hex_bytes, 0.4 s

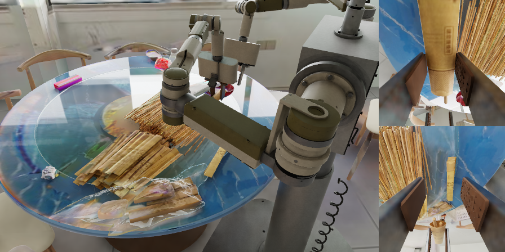R 189 665 1218, -17 93 -31, 88 1 -47, 42. L 111 659 1094, 6 99 12, -86 -1 50, 34. Camera 938, 0 60 80, 100 0 0

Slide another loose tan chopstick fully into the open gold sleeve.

6F67A086C7FA804809A58800800800800800800A8D
